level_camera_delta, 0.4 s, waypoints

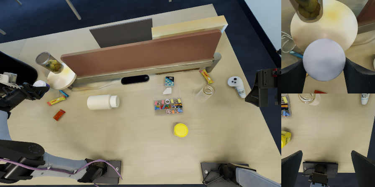R 337 399 126, -3 89 46, 100 2 4, 87. L -631 483 267, 19 39 90, 98 0 -21, 60. Camera 715, -14 92 37, 99 15 0

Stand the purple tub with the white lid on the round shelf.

R500500500500500500499 L444487547505484502482
